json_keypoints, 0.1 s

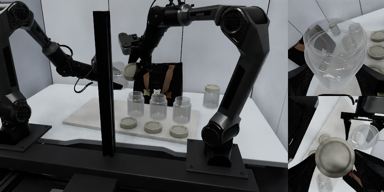R 209 -28 263, 23 44 -87, 81 41 42, 72. L 311 57 189, 47 -82 -34, -84 -28 -47, 74. Camera -576 -188 487, 92 14 -38, 16 -99 1
{"right": {"points": [181.4, -80.8, 367.3, 172.1, -47.2, 243.7, 246.4, -9.7, 282.4]}, "left": {"points": [255.3, 154.8, 230.3, 271.8, 43.7, 167.1, 350.7, 70.2, 211.5]}}

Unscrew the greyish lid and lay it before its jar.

{"right": {"points": [180.3, -70.8, 346.7, 179.6, -26.6, 228.4, 250.1, -10.4, 260.4]}, "left": {"points": [257.0, 179.7, 213.9, 283.3, 67.7, 160.6, 353.1, 101.0, 188.2]}}
